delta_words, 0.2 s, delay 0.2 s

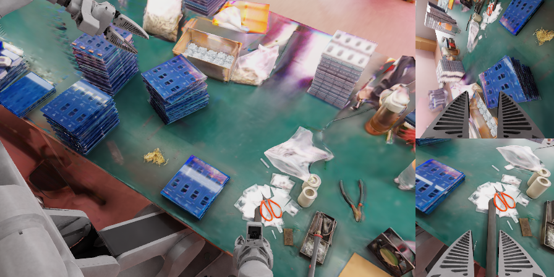R 129 1013 354, 10 81 58, 99 -6 -8, 51. L -229 740 923, 74 67 2, -66 73 -19, 58. Camera 1089, 0 81 58, 100 0 0

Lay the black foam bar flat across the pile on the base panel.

R right 11 down 7 near 5 tipnear 2 cw 2 tipleft 3 open 1 L tipaway 0 open 2
